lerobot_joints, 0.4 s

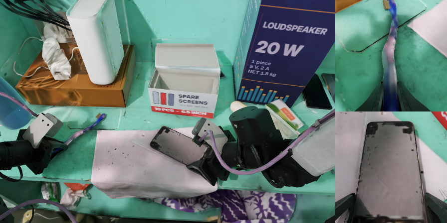R joints 41 92 13 37 -14 -13, 206 -75 17, 37 65 -66, 87 -50 0, 77. L joints 20 76 9 6 37 48, 231 288 17, 57 -43 -70, -61 -80 -1, 15. Camera -76 3 532, 64 0 -77, 0 -100 0
{"right_j1.pos": 41.1, "right_j2.pos": 92.3, "right_j3.pos": 13.1, "right_j4.pos": 36.6, "right_j5.pos": -14.1, "right_j6.pos": -13.0, "right_grip.pos": 86, "left_j1.pos": 20.4, "left_j2.pos": 76.4, "left_j3.pos": 9.4, "left_j4.pos": 5.8, "left_j5.pos": 37.1, "left_j6.pos": 47.9, "left_grip.pos": 16}

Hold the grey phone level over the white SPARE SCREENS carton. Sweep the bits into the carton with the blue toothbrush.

{"right_j1.pos": 41.2, "right_j2.pos": 92.5, "right_j3.pos": 13.1, "right_j4.pos": 36.9, "right_j5.pos": -14.0, "right_j6.pos": -12.8, "right_grip.pos": 41, "left_j1.pos": 20.3, "left_j2.pos": 76.5, "left_j3.pos": 9.6, "left_j4.pos": 5.1, "left_j5.pos": 36.7, "left_j6.pos": 47.8, "left_grip.pos": 0}
